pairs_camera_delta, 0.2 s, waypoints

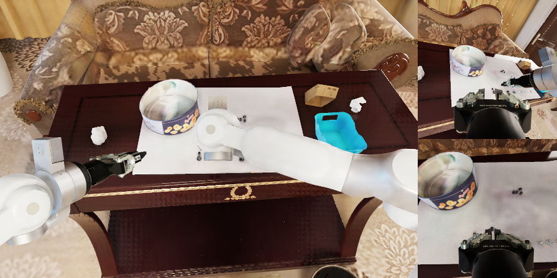R 17 21 940, -1 12 99, 100 1 1, 7. L -164 35 760, 47 -22 86, 88 -1 -48, 24. Camera 765, 0 -66 -75

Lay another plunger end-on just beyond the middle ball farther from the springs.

R: position x=-3 y=+8 z=-1 rotation rx=+0.0 ry=+0.1 rz=-1.0 grip=-7 | L: position x=+0 y=+0 z=+0 rotation rx=+0.1 ry=-0.1 rz=+0.0 grip=+1
